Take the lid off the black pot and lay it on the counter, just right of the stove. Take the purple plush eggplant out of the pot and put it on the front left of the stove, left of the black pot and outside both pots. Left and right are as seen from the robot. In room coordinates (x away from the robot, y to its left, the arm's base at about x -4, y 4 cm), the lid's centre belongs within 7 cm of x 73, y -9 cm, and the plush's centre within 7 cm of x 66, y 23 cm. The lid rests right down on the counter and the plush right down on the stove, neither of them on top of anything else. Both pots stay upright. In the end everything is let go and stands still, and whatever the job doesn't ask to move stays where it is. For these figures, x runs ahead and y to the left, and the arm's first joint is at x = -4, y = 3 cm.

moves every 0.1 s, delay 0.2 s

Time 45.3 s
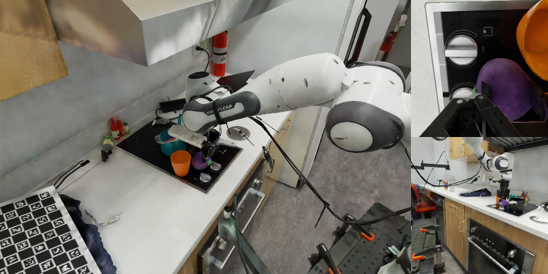C537 R490669440500600499417500556049e575562365

R501500499501500500527
R501500499501500500527
R501500500501500500520
R501498500501500500511
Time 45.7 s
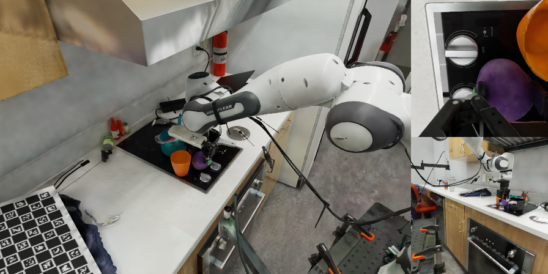C537 R490669439500600499417501556065e575562365

R501497501
R500497501
R500497501
R500497501
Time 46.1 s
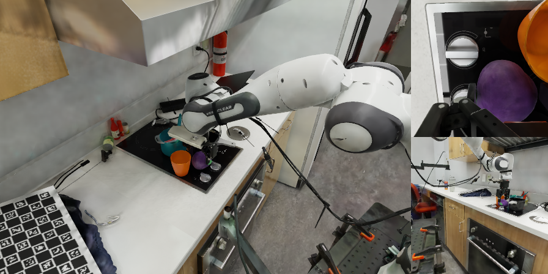C537 R490669439500600499417501556076e575563365

R501497501
R501497500
R501498500
R501498499
R501491499
R502484499
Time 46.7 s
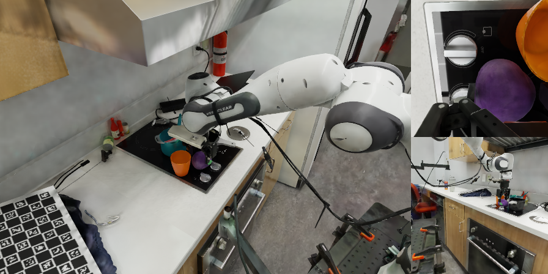C537 R490669440500600499417500556076e575562365

R504469497
R506456495
R513450489501500503512
R519448483503500506512
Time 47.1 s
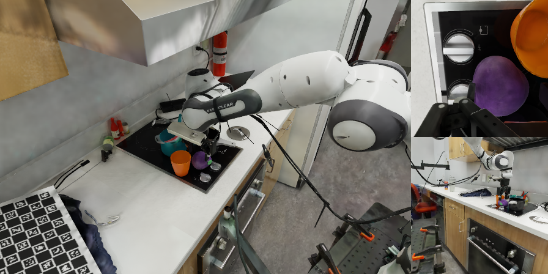C537 R489663440499600501417499555076e577559364

R523460480503500506510
R524472478503500506500
R519487482501500504500
R514497488
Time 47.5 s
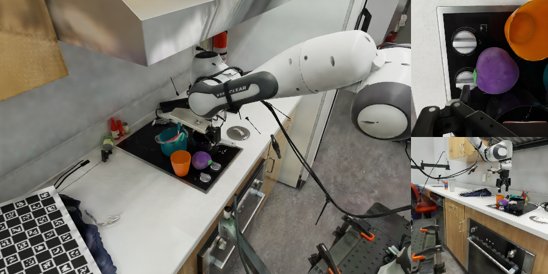C537 R492648438493600505417491555088e583550359

R509502494
R505503498
R503502499
hold
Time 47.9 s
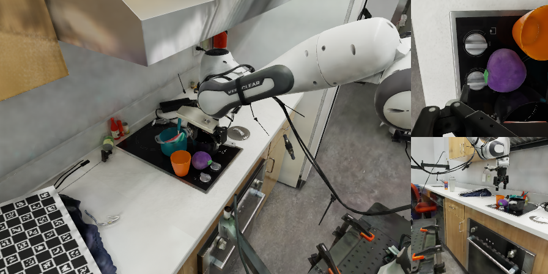C537 R496647435491599505418490556088e588544357

hold
R500498500
R500498501
hold
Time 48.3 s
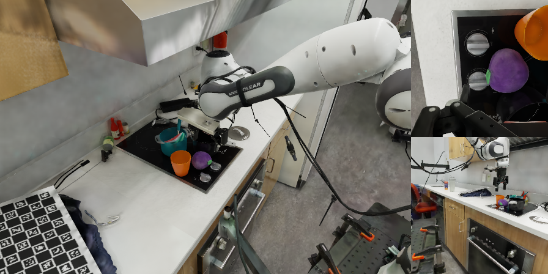C537 R496648435491599505418490556088e588544356

hold
hold
hold
hold
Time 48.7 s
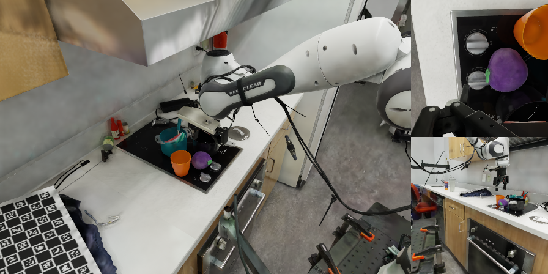C537 R496647435491599505418489556088e588544356

hold
hold
hold
hold
